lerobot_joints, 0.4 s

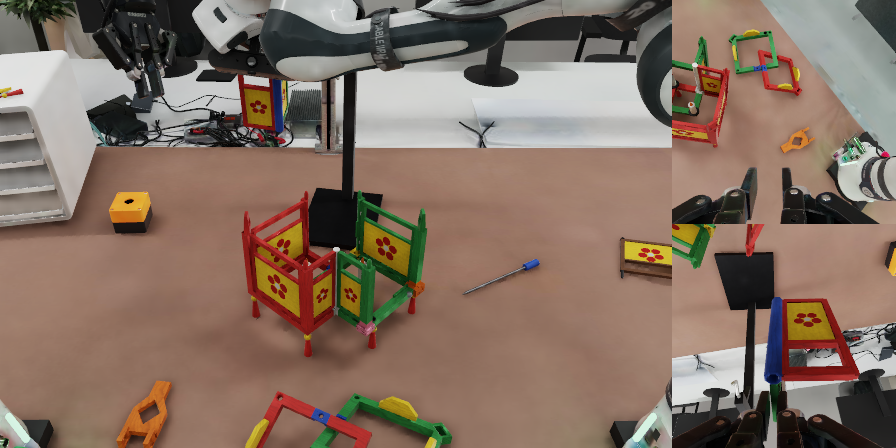R joints 84 19 -18 -79 -40 109 -93, 411 82 486, 72 -5 -69, 14 99 7, 7. L joints -40 -9 15 -105 -21 75 97, 334 277 461, -50 -23 -83, -76 57 30, 20. Camera -502 0 817, 81 -1 -59, 0 -100 1
{"right_j1.pos": 83.7, "right_j2.pos": 19.0, "right_j3.pos": -18.4, "right_j4.pos": -78.9, "right_j5.pos": -40.2, "right_j6.pos": 109.4, "right_j7.pos": -92.9, "right_grip.pos": 8, "left_j1.pos": -39.6, "left_j2.pos": -8.9, "left_j3.pos": 14.9, "left_j4.pos": -104.6, "left_j5.pos": -21.3, "left_j6.pos": 75.0, "left_j7.pos": 97.2, "left_grip.pos": 24}

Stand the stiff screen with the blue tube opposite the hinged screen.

{"right_j1.pos": 80.2, "right_j2.pos": 20.3, "right_j3.pos": -19.5, "right_j4.pos": -82.9, "right_j5.pos": -35.1, "right_j6.pos": 109.8, "right_j7.pos": -88.1, "right_grip.pos": 0, "left_j1.pos": -39.5, "left_j2.pos": -8.9, "left_j3.pos": 15.0, "left_j4.pos": -104.9, "left_j5.pos": -21.3, "left_j6.pos": 75.1, "left_j7.pos": 97.4, "left_grip.pos": 24}
